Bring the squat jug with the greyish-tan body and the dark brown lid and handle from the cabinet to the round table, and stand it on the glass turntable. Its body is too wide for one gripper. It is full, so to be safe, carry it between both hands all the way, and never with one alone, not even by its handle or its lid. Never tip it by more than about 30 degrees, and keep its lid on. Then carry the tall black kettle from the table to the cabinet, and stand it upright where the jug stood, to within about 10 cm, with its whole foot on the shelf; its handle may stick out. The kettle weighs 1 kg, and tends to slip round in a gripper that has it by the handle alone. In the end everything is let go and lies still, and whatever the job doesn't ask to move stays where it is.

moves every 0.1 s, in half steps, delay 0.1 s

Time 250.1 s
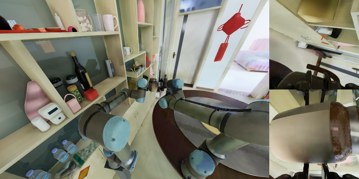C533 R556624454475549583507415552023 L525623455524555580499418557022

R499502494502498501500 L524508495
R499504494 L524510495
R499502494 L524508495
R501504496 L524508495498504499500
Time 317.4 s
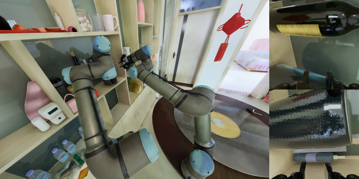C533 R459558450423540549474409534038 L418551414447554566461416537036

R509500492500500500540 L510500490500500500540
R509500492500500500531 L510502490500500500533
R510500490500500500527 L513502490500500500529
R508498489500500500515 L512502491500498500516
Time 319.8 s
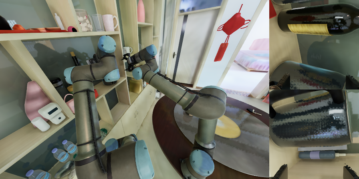C533 R466558444423540549474409534088 L425551408447554565461416537088

hold
hold
hold
hold
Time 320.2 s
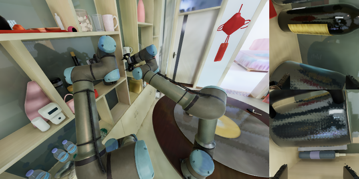C533 R466558444423540549474409534088 L425551408447554565461416537088

hold
hold
hold
hold
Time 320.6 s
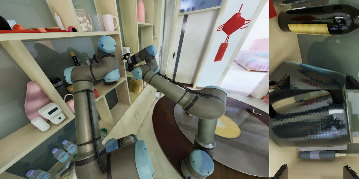C533 R466558444423540549474409534088 L425551408447554565461416537088

hold
hold
hold
hold
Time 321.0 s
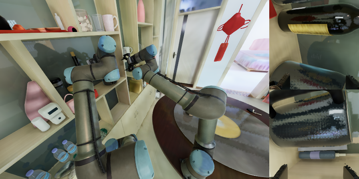C533 R466558444423540549474409534088 L425551408447554565461416537088

done
